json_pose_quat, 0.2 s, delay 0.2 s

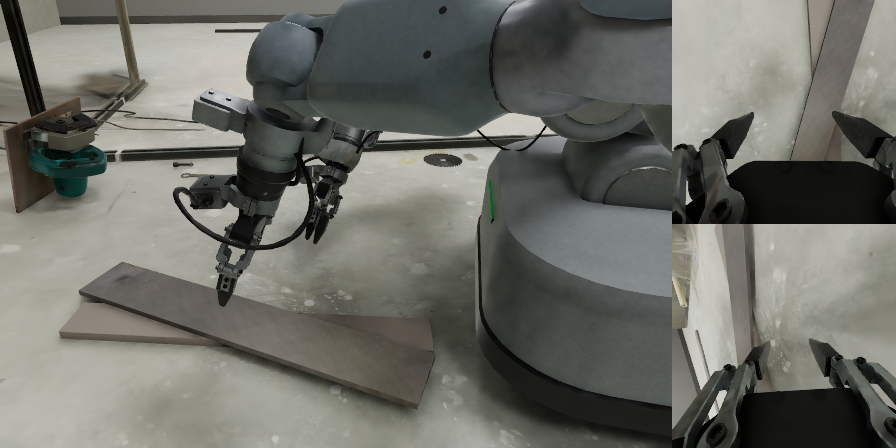R 368 -64 77, 20 60 -77, -5 -78 -62, 57. L 374 290 204, 32 -1 -95, 7 -100 4, 101. Camera 124 785 576, 20 -86 -47, -97 -22 0
{"right": {"position": [0.368, -0.064, 0.077], "rotation": [0.324, -0.940, 0.058, -0.087], "gripper": 0.057}, "left": {"position": [0.374, 0.290, 0.204], "rotation": [0.013, 0.986, 0.039, 0.160], "gripper": 0.101}}

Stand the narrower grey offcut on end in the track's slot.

{"right": {"position": [0.414, 0.045, 0.066], "rotation": [0.418, -0.902, 0.085, -0.061], "gripper": 0.051}, "left": {"position": [0.396, 0.282, 0.200], "rotation": [-0.004, 0.992, 0.065, 0.105]}}
